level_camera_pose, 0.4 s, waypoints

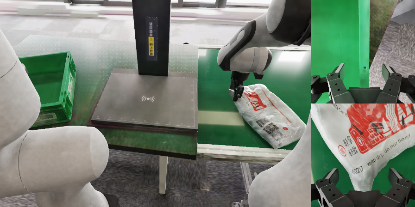R 372 676 715, 0 100 -1, -11 -1 -99, 85. L -526 561 514, 0 100 -1, 20 -1 -98, 63. Camera 671, -1 72 69, 100 1 0
R593669429500600499489499401085 L369640378500600499520499402063

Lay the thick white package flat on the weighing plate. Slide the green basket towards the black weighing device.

R593670429499600499489499401045 L368644379501600500521500402023
